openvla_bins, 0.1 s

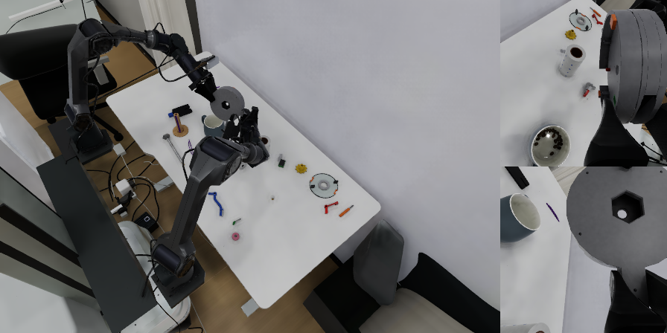R -19 -186 1124, -18 -68 71, 32 -72 -61, 22. L -130 -252 1140, 60 76 25, -32 52 -79, 33. Camera 1095, 0 -55 -84

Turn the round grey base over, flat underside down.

128 128 128 128 128 128 91 128 128 128 128 128 128 0
